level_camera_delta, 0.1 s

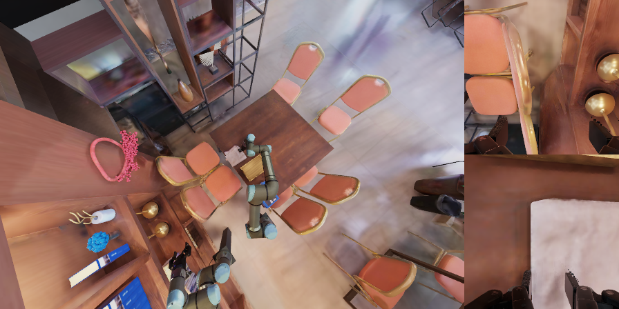R 102 1405 386, -21 97 -14, -82 -26 -52, 40. L -350 1014 -405, -29 87 39, -80 1 -61, 87. Camera 1445, 0 97 24, 100 0 0

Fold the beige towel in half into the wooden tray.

R499506500500500500501
